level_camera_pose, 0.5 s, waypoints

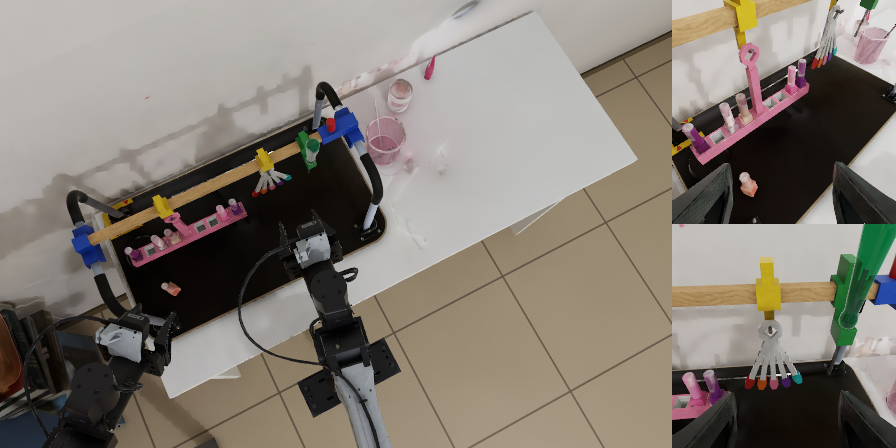R -67 990 270, -37 18 91, 93 0 38, 60. L -315 986 101, 24 42 87, 96 -1 -26, 60. Camera 1249, 0 97 26, 100 0 0
R483748317463518591593500538060 L421746275524542587596499474060

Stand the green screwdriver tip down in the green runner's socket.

R483746317463516592593499537060
